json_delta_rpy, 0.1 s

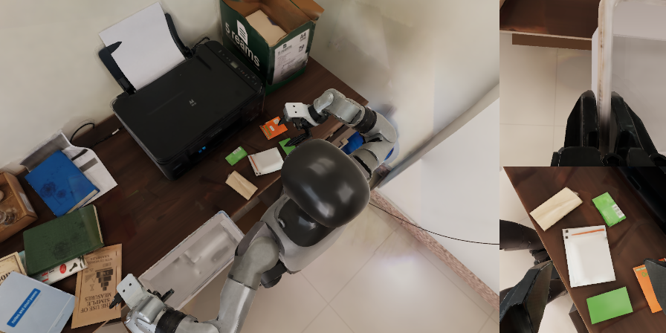R 230 -144 176, 28 61 -75, 91 -40 1, 72. L 75 410 63, 31 -4 -95, 16 -98 10, 6. Camera -69 200 896, 34 -25 -91, -58 -81 0

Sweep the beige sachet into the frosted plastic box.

{"right": {"position": {"x": 1.4, "y": 4.2, "z": -0.8}, "rotation": {"roll": -0.6, "pitch": 0.4, "yaw": 1.8}, "grip": 0.87}, "left": {"position": {"x": -4.8, "y": -0.4, "z": -3.7}, "rotation": {"roll": -0.2, "pitch": 0.7, "yaw": -0.3}, "grip": 0.00}}
